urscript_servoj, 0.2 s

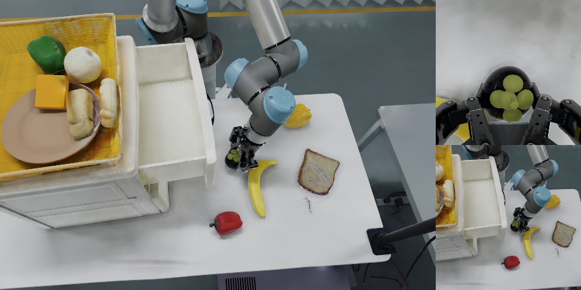R joints 152 -113 -108 -57 74 110, 426 365 37, 17 -25 -95, -73 -68 5, 58. Camera 801 474 862, -43 -19 -88, -42 91 1
servoj([2.6499, -1.9739, -1.8903, -1.0014, 1.2938, 1.9174])
rq_move(87)

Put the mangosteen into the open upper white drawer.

servoj([2.6526, -1.9689, -1.8917, -1.0009, 1.2943, 1.9204])
rq_move(203)
